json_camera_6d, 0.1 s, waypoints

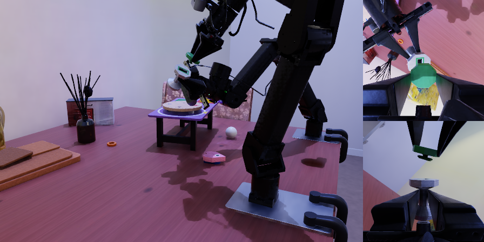R -3 -122 842, -62 -15 -77, -35 -83 44, 16. L 35 -170 796, -56 73 39, 8 53 -85, 39. Camera 362, 0 -97 -25
{"right": {"position": [-0.003, -0.122, 0.842], "rotation": [0.705, -0.543, -0.456, -0.349, -0.826, 0.443], "gripper": 0.016}, "left": {"position": [0.035, -0.170, 0.796], "rotation": [0.822, 0.444, 0.358, 0.085, 0.525, -0.847], "gripper": 0.039}}

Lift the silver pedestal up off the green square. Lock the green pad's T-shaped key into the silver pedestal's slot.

{"right": {"position": [0.001, -0.126, 0.839], "rotation": [0.724, -0.530, -0.443, -0.344, -0.833, 0.434], "gripper": 0.000}, "left": {"position": [0.035, -0.171, 0.795], "rotation": [0.818, 0.446, 0.363, 0.088, 0.527, -0.845], "gripper": 0.000}}
